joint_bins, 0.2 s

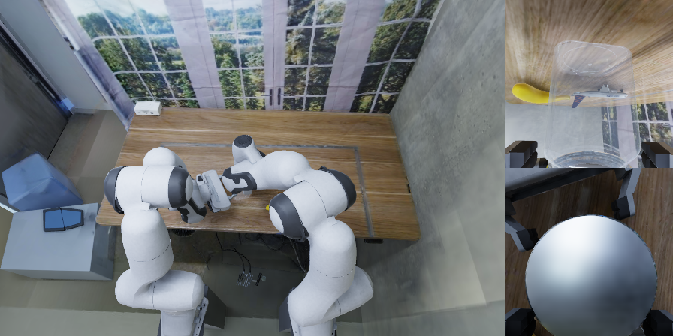R joints 22 21 7 -123 -4 144 -21, 496 27 128, 0 0 -100, 99 14 0, 78. L joints -2 25 2 -142 -113 109 32, 471 101 96, 43 -86 -26, 89 45 0, 78. Camera -116 -43 1235, 52 3 -86, 4 -100 -2

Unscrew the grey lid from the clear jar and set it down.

130 129 128 130 128 128 131 255 127 129 127 130 126 129 128 255
